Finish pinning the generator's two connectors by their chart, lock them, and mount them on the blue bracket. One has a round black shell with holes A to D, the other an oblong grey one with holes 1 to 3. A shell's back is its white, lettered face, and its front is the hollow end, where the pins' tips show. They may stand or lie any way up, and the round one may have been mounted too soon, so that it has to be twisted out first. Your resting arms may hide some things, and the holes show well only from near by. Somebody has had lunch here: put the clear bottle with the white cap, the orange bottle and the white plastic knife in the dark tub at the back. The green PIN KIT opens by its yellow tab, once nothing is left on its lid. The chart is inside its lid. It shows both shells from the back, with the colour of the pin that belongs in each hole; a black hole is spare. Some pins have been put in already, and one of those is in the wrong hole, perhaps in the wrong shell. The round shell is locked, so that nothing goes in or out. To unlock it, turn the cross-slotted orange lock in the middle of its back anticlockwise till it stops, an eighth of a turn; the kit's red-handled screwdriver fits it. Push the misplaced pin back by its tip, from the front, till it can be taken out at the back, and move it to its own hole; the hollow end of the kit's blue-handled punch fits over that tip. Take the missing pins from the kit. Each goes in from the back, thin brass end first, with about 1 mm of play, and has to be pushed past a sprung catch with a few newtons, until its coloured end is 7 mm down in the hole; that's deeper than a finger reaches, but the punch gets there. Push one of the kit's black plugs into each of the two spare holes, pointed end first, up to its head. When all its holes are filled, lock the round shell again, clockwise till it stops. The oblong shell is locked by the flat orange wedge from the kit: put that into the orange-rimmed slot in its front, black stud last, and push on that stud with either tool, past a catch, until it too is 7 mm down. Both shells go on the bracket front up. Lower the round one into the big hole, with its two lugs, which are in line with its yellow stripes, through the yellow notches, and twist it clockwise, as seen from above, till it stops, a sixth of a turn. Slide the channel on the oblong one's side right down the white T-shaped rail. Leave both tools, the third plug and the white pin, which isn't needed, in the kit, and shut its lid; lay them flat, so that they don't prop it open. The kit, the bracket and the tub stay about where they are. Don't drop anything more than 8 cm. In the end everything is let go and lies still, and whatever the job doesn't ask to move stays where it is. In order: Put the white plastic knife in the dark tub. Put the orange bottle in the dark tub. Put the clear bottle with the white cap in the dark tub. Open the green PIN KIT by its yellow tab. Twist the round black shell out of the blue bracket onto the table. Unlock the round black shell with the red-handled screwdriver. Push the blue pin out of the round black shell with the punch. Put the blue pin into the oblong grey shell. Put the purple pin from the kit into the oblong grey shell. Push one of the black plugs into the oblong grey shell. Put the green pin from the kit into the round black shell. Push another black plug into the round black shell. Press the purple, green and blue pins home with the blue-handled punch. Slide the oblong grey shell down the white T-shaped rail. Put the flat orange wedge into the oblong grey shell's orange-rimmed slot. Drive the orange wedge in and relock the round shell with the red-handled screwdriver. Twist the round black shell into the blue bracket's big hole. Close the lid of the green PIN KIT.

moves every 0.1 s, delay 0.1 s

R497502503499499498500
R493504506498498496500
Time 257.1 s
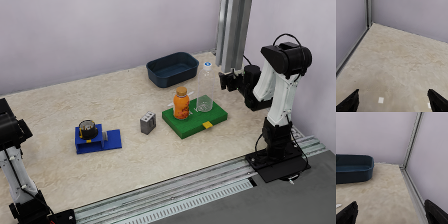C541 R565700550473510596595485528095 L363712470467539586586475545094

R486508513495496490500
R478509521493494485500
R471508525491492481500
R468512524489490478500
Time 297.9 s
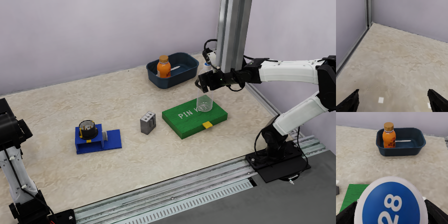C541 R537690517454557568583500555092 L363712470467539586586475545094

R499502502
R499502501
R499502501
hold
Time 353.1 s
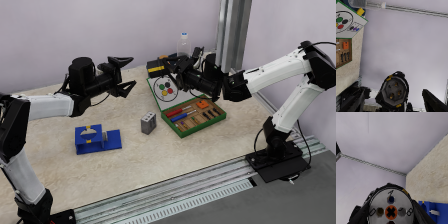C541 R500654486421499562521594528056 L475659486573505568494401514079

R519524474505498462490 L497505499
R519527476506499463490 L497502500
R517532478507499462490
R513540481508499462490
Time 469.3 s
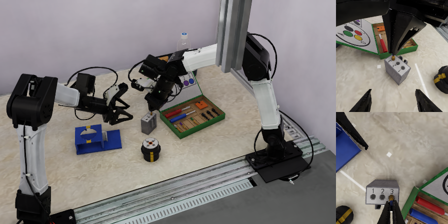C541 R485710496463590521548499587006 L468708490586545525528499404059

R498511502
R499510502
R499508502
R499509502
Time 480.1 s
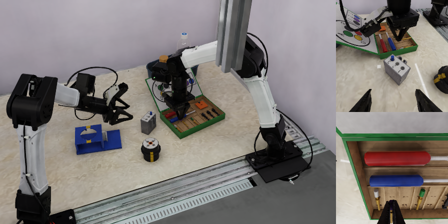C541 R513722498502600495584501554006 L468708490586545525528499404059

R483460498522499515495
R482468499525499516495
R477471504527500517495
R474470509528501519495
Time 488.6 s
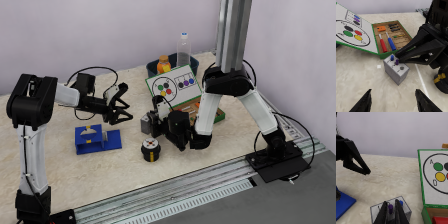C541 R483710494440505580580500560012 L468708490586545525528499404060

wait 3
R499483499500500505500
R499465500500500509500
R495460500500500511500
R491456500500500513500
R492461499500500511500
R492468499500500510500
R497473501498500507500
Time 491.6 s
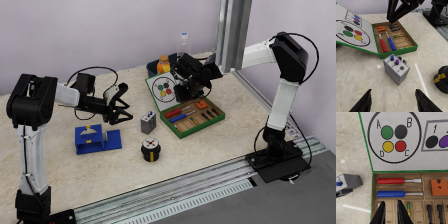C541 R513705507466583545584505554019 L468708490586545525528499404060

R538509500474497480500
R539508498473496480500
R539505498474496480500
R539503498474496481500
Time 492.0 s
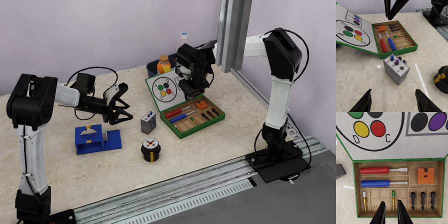C541 R522708510481595524585503553019 L468708490586545525528499404060

R539502497474497481500
R536505495476497483500
R532507494479497485500
R524504491484497490500
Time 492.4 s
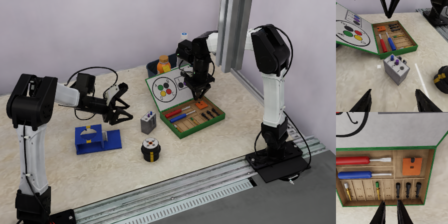C541 R531711513498600504585500553019 L468708490586545525528499404060

R516504491489498494500
R510502493493499497500
R507503496495500498500
R508506497496500498500
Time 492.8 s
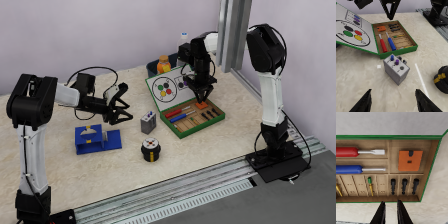C541 R534714512503600496583500555019 L468708490586545525528499404060

R508508497496501497500
R508509496496501498500
R507510497496501498500
R507509497497501498500
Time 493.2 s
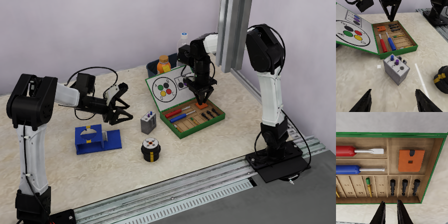C541 R535716511504600495583500556019 L468708490586545525528499404060

R506506498497501498500
R506503498497501499500
R506501498497501499500
R507500497497501498500
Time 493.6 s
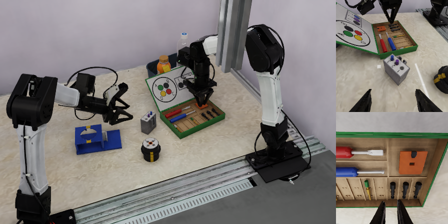C541 R535718512504600494583500556019 L468708490586545525528499404060

R507500497497501498500
R507500497497501498500
R505500497
R504500496
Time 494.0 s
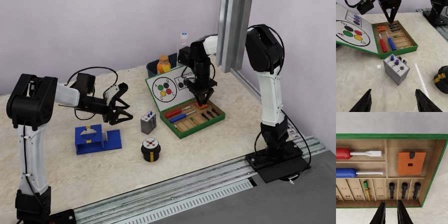C541 R535718512504600494583500555019 L468708490586545525528499404060

R503500496
R502500497
hold
hold
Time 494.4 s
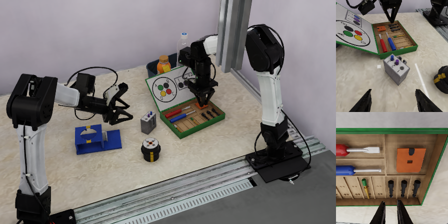C541 R536718511505600492584500555019 L468708490586545525528499404060

hold
hold
R499505499
R499510499
R498517499
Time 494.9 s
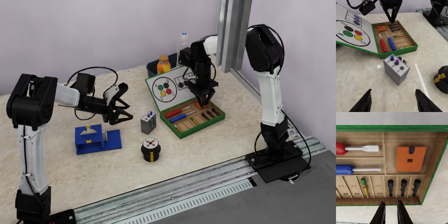C541 R537718511506599491584500555019 L468708490586545525528499404060

R496519502
R495519504502500502500
R493515506503500503500
R493512506503500503500
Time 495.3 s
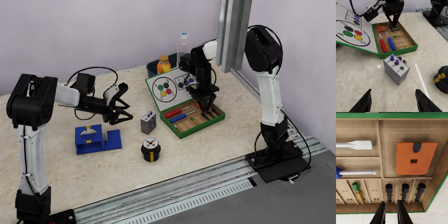C541 R538724509508599490584499555019 L468708490586545525528499404060

R493510506503500503500
R493510505503500503500
R494510505503500502500
R494508505502500502500
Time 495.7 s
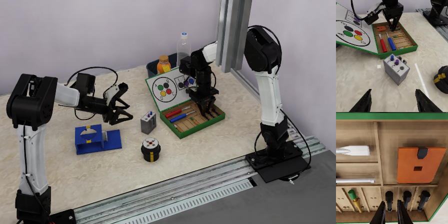C541 R538727509507599490584499555019 L468708490586545525528499404060

R494507505502500502500
R494505505502500502500
R495503504502500502500
R495502504
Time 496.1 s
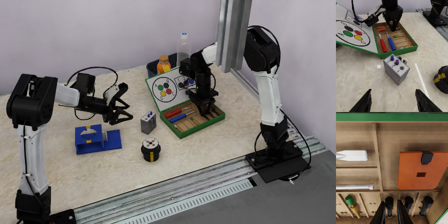C541 R538729510507599490584499555019 L468708490586545525528499404060

R496502503
R496502503
R496502503
R496501503502500502482
R496501503502500502482
R497501503501500501490
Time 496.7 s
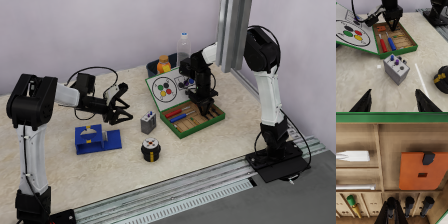C541 R537729510506599490584500555010 L468708490586545525528499404060

R498500502501500500491
R499500502501500500491
R499500503
R499500503
R499500503
R499500502
R499500502
R498500502
R499500502
R499500502
R499500502
R499500502
R499500502
R499500502
R499500502
R499500502
R499486502
R499473501
R498460500502500501491
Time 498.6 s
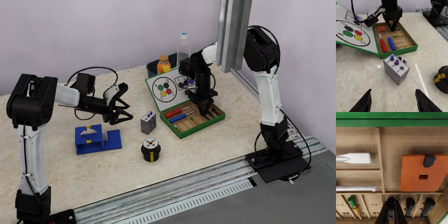C541 R536728510505599491584501555010 L468708490586545525528499404060

R501452497
R498453490505499504491
R493455485509498507491
R484460482515497512491
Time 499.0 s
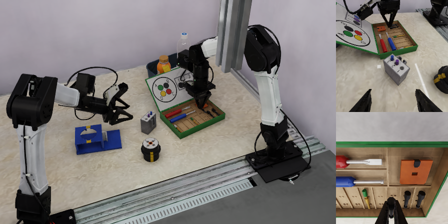C541 R533721513502600494583501555010 L468708490586545525528499404060

R478467480518497515491
R475476481519498517491
R471479486521499519491
R468478490522499520491
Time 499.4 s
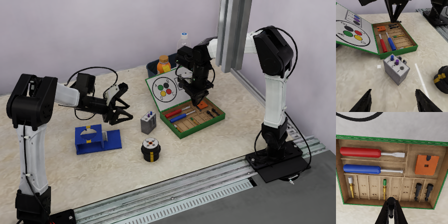C541 R526713506488599511579503561010 L468708490586545525528499404060

R466476493524500522491
R464474494524500523491
R464473495524500524491
R463471496524500524491
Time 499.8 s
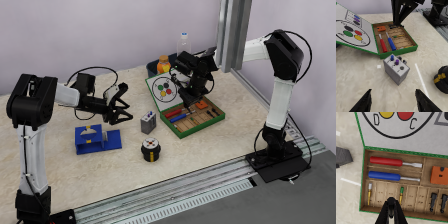C541 R518711502473593527576503565010 L468708490586545525528499404060

R463470496525500525491
R463469496525501526491
R464467496525501527491
R463464497525501528491
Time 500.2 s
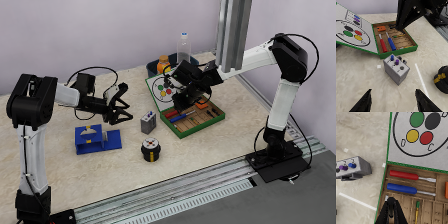C541 R508709498457580542572502570010 L468708490586545525528499404060

R463461497525501528491
R463458496525500529491
R463459496525499528491
R465464495524499526491
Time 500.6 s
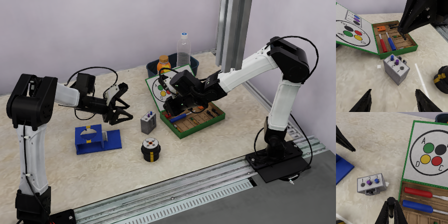C541 R497704495441559555569502572010 L468708490586545525528499404060

R467468495524499525491
R470467493523499524491
R471464493522499525491
R477465494519500523491
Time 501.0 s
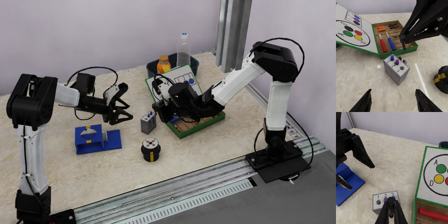C541 R487702492430537562566499575010 L468708490586545525528499404060

R482468495516500521491
R491478496511500516491
R497485497507500513491
R501493497504500509491
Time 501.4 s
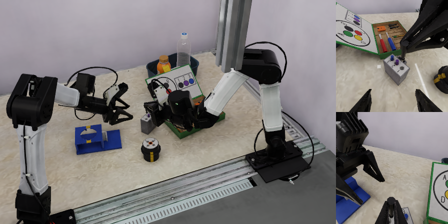C541 R481699491426518564565497576010 L468708490586545525528499404060

R502496497503500507491
R502498497502500506491
R503497497502500505491
R503497496501500505491
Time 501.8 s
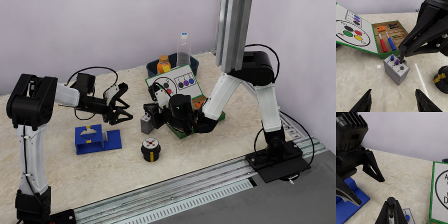C541 R480701491426515565566498575010 L468708490586545525528499404060

R503497496501500504491
R503498496501500504491
R503498496501499503491
R503497496501499503491
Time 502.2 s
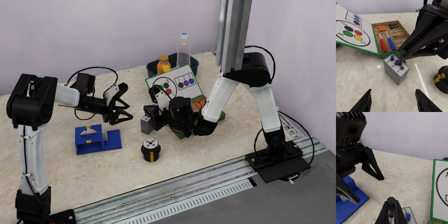C541 R480703491426514566566498575010 L468708490586545525528499404060

R503494496501499503491
R502492496501499504491
R503492496501499503491
R503493496
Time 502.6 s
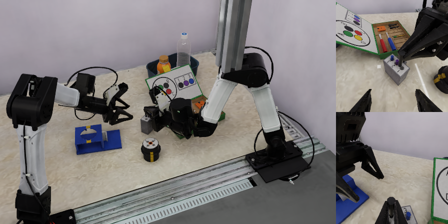C541 R480704491426513566566499575010 L468708490586545525528499404060

R503493496
R502493496
R500491497
R500491498
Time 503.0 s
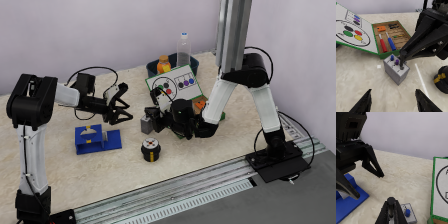C541 R481704491425513565565498576010 L468708490586545525528499404060

R500492500
R500493500
R500493501
R500494500
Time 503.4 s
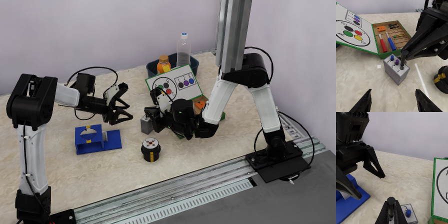C541 R481704490425512565565499576010 L468708490586545525528499404060

R500496500
hold
hold
R500502500
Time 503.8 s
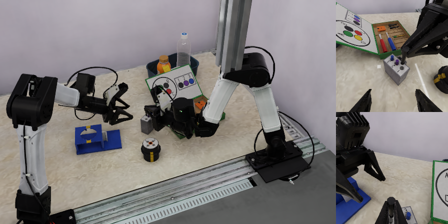C541 R481702490425511565565500576010 L468708490586545525528499404060

hold
hold
R500502500
hold
R500502500
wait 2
R499508500499500498491
R499513500499500497491
R499517499499500496491
R498520499499500495491
R498520499499500495491
R498518500499500495491
R499514500500500496491
R499515500500500498491
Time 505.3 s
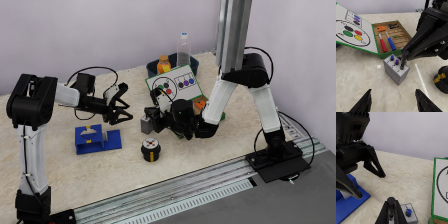C541 R481704490425512565565498576010 L468708490586545525528499404060

R499517500500500500491
R499519501
R499517501500500502491
R500513501
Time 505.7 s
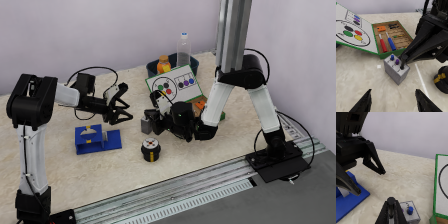C541 R481707490425512565565498576010 L468708490586545525528499404060

R500510501
R501508500
R501507500
R501508500
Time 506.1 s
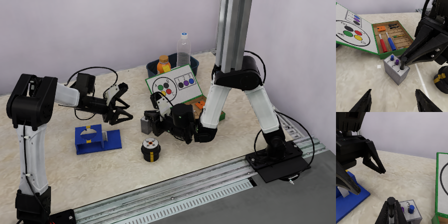C541 R481708490425511565565500576010 L468708490586545525528499404060

R501509501
R501510500
R501509500
R500507500
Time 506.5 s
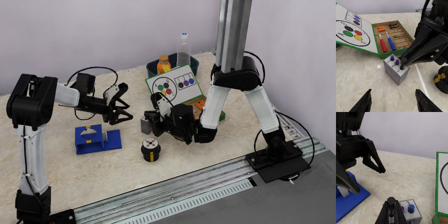C541 R481709490425511565565499576010 L468708490586545525528499404060

R500502500
hold
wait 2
R500500501500500501514
R500500501500500501507
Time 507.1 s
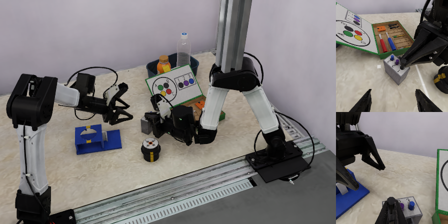C541 R481710490425511565565499576010 L468708490586545525528499404060

R500500500500500500506
hold
hold
hold
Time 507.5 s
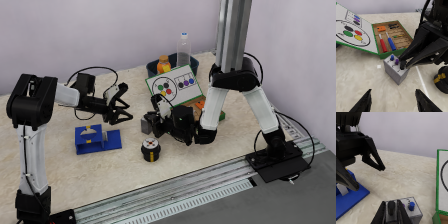C541 R481710490425511565565500576017 L468708490586545525528499404060

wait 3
R499483500500500504500
R499466500500500509500
R495460501500500511500
R491455501500500513500
R492462501500500511500
R492470500500500509500
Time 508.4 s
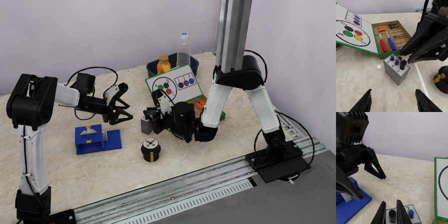C541 R480704490424506565565503576017 L468708490586545525528499404060

R497475502498501506500
R500477504497501504500
R505479506492502500500
R510483508488502496500
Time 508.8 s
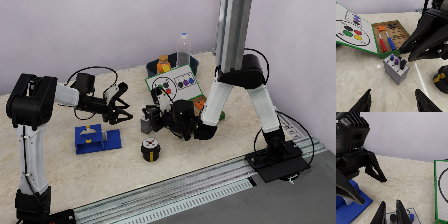C541 R480702490424507565565504576017 L468708490586545525528499404060

R515490509485503492500
R519498510483503488500
R521508511481503485500
R522513511480502482500
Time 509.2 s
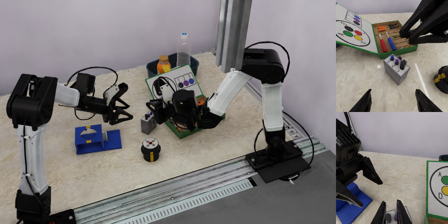C541 R484697492427519566568508573017 L468708490586545525528499404060

R522511510479502482500
R523508509478502482500
R525507508477502482500
R527508507476502481500
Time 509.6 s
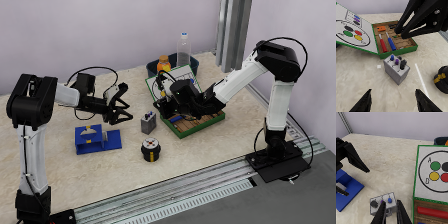C541 R491700495434542562571508570017 L468708490586545525528499404060

R529509506476502480500
R531509505475502479500
R532508503475502479500
R533506503475503480500
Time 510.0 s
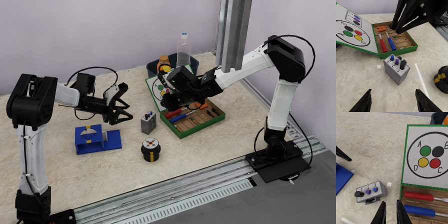C541 R498704499446566553574508566017 L468708490586545525528499404060

R534506502475503480500
R534508501475503479500
R535512500475502478500
R535514499474502477500
